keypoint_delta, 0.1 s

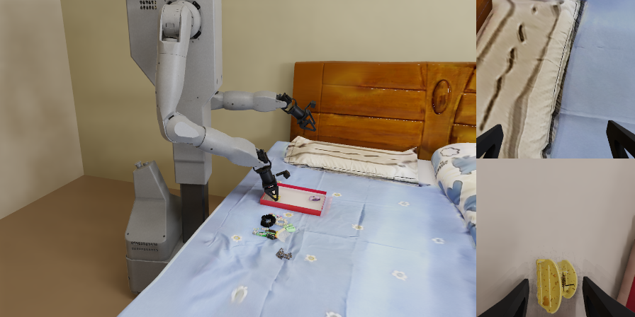R 177 855 1811, 38 92 -1, -2 0 -100, 47. L 405 607 2172, 78 63 -2, -15 15 -98, 89. Base. Camera 893, 0 34 94, 100 0 0

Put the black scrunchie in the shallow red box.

R500500499501501505501501496 B500500500
